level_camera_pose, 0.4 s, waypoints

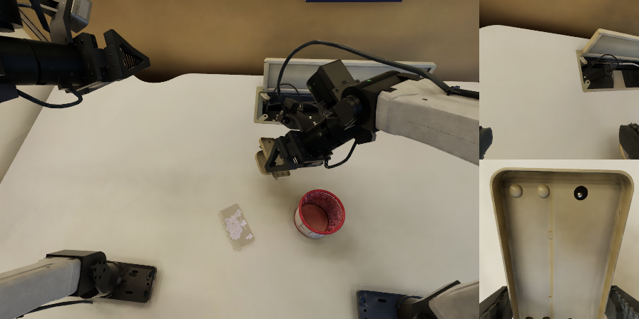R 65 468 207, -62 77 -13, 71 63 32, 52. L -221 297 330, 47 65 59, 87 -44 -20, 81. Camera 566, -5 90 43, 100 5 0
R516617302438577487571563532052 L445574332547565559587456480081

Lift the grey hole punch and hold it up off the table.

R509598296413548486538582544011 L464572331575539554563433461081
